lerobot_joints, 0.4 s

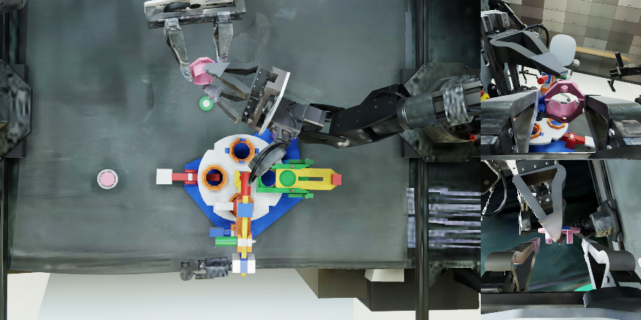R joints 11 3 44 -142 54 83, 18 12 228, 32 95 0, -28 10 -95, 58. L joints 31 34 -7 -80 108 109, 40 21 226, -99 -16 -1, -16 97 16, 43. Camera -122 0 852, 3 -6 -100, 0 -100 6
{"right_j1.pos": 10.6, "right_j2.pos": 3.0, "right_j3.pos": 43.5, "right_j4.pos": -142.0, "right_j5.pos": 54.2, "right_j6.pos": 83.3, "right_grip.pos": 92, "left_j1.pos": 31.2, "left_j2.pos": 34.0, "left_j3.pos": -6.6, "left_j4.pos": -80.1, "left_j5.pos": 107.8, "left_j6.pos": 109.2, "left_grip.pos": 67}

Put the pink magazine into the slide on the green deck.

{"right_j1.pos": 10.5, "right_j2.pos": 3.3, "right_j3.pos": 43.2, "right_j4.pos": -141.8, "right_j5.pos": 54.2, "right_j6.pos": 83.0, "right_grip.pos": 87, "left_j1.pos": 31.2, "left_j2.pos": 34.0, "left_j3.pos": -6.6, "left_j4.pos": -80.1, "left_j5.pos": 107.8, "left_j6.pos": 109.2, "left_grip.pos": 0}
